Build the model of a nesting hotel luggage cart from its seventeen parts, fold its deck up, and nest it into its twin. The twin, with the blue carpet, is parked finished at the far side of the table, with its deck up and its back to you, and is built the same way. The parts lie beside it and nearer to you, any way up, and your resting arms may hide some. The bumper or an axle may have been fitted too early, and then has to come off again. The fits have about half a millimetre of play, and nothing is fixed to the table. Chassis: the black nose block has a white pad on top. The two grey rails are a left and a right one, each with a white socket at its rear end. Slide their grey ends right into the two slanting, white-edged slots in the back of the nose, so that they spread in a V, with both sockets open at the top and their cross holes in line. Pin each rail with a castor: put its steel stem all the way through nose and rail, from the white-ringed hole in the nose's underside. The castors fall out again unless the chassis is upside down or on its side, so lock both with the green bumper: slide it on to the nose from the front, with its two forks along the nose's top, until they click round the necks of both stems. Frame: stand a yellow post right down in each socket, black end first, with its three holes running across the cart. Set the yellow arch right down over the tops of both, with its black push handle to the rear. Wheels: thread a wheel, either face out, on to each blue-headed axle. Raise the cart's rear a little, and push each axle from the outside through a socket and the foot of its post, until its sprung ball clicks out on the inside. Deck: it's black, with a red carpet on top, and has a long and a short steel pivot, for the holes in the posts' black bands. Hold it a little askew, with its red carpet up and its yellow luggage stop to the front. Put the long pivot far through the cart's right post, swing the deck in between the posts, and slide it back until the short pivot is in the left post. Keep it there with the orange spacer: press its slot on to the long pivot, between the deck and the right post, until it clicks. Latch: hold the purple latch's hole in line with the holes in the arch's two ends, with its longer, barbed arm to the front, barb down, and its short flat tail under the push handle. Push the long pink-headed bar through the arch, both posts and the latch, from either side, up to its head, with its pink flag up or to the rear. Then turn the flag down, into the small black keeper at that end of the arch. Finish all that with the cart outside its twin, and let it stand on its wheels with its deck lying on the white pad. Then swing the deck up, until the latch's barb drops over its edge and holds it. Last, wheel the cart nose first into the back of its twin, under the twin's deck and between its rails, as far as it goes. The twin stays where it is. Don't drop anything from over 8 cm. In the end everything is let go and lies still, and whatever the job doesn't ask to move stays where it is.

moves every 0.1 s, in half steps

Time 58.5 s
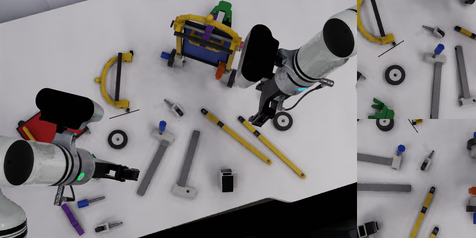C575 R540709311480598501525504597063e580642264 L474705277528595511593476473063e451647220

R485508496500504508466 L503514497504502501468
R469518491500506515466 L506528493507504504468
R441534480497512526477 L513554485510506507478
R422544474497516534494e513528454 L517568484516510509495e494520432
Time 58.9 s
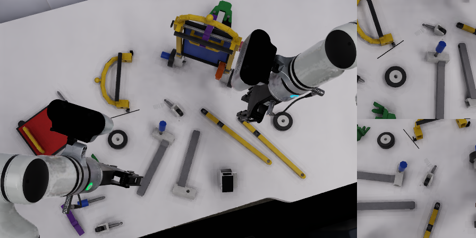C575 R532714309467594503531508595031e580645260 L476712276525596516593482468031e453649213

R406556466494520544500e515530446 L521588477520512512500e492518415
R400562464490522549500 L517598476522512512500
R408558464488520544500 L517588478520510512500
R415550468489518539500 L517574482516508511500
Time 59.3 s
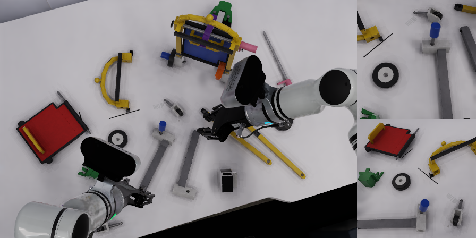C575 R513725303440580505538523590030e580649251 L480730272518594528590495458031e454653198

R438534477492512529500e503504490 L512554487512506508500e486496469
R457524482492508521500e512500503 L509538490507504504500e469492485
R486512498498506508500 L495518496503504503500
R498504501 L498506501
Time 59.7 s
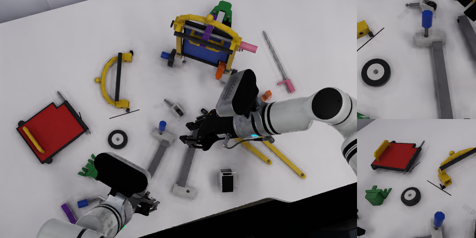C575 R506729301431572505539531587030e580650250 L481736270517593532589499455031e452652194

hold
hold
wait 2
R483496508 L507500512500498500500
R469494516 L511502526
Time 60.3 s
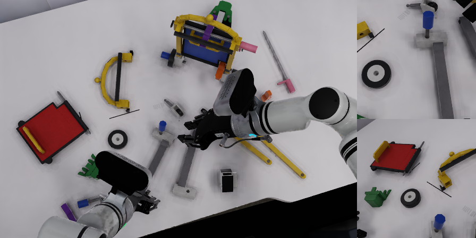C575 R504729301431572506539531587030e579649251 L482737272516594531589499455031e452652196

R457494521 L521500543
R453498520 L523502552502498501500e489492563
R460506516e486480536 L523506546e482488557
R468512510e489482532 L510512532
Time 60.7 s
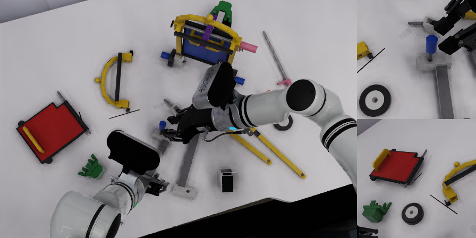C575 R495729304431572505539531587030e574646257 L486738280516593532590500456031e451651205

R483516510 L505518518
R482516505 L509520513
R487510503500500500492 L507522510500498500492e488490528
R494502500500500500492 L506520510500498500492e481488530
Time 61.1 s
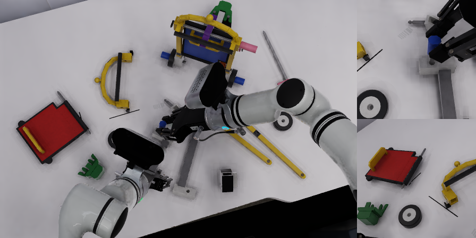C575 R493732305431572506539531587026e571643261 L487742283516593532590500457026e451650210

R498498501500500500494 L500510508501502502494
L497502503
R500500500500500500478 L500500500500500500476
R501500498500500500478 L500500500500500500477
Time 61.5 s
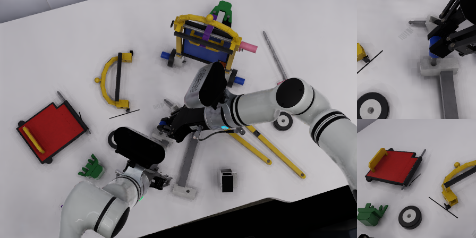C575 R493732305431572506539530587014e571643261 L487743283515593532590500457015e450649212

R500500500500500500487 L500500500500500500485
R500500500500500500487 L500500500500500500485
R500500500500500500487 L500500500500500500485
hold
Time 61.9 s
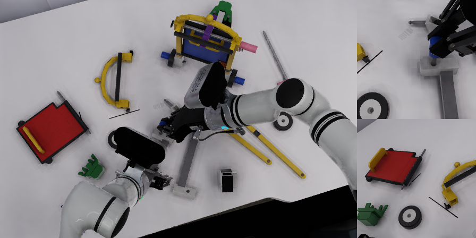C575 R493732305431572506539530587014e571643261 L487743283515593532590500457015e450649212

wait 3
R501492502
R503484505
R503478505
R505478505
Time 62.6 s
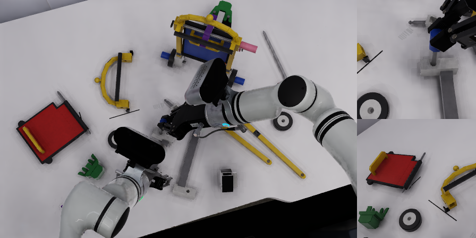C575 R493729306431572506539531587014e573644260 L487743283515593532590501457015e450649212

R505478505
R506478508
R504480507e525498509
R504484507e525496513
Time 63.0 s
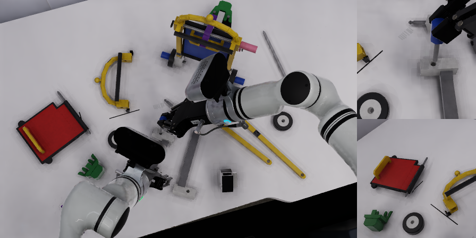C575 R493725306431572505539531587014e576644260 L487743283515593532590501457015e450649212

R506490510
R504496509
hold
hold
L500500500500500500514
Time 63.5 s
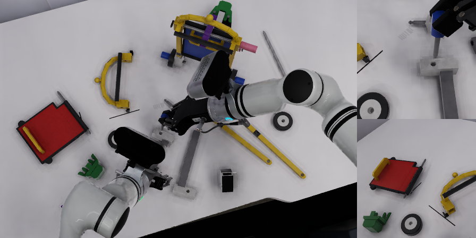C575 R494724307431572505539531587014e578644261 L487743283515593532590501457016e450649212

L500500500500500500511
L500500500500500500509
hold
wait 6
R512492493489510501490 L497488495
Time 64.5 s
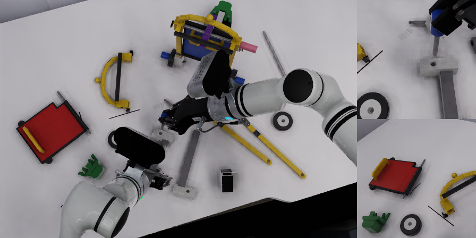C575 R494723307431572506540532586014e579644260 L487742283515593533590500457025e450649211

R524484488481520501490 L496476491
R546476477466534501490 L492464485497498497500
R558466470455546504490 L489460480493498494500e458484501
R576458465445556503490e579514455 L490468485492496492500e458480511
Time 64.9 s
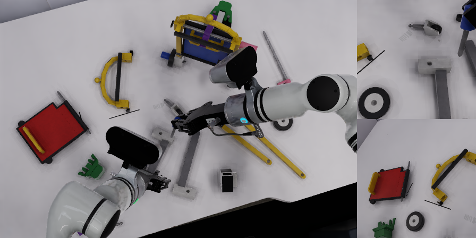C575 R502717303431572505560554558014e587648254 L486736281518594530591496458025e445648211

R584454459439562504490e583508455 L493480490490496491500
R590454461439562502490 L497490495493498494500
R588458458437564501490 L498496499
R585478457437564503490
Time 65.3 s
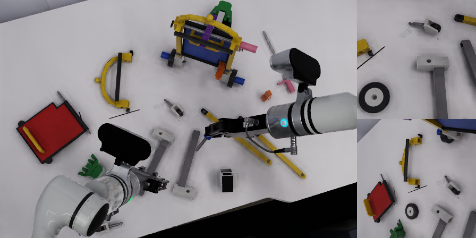C575 R519707295431572504572569495014e600649244 L486734280521594527591491459025e442646212

R585498457437564503490
R583526455435566503490e537498442
R581544456435564503490e532496445 Le490492506
R585566455435566503490 Le488492507
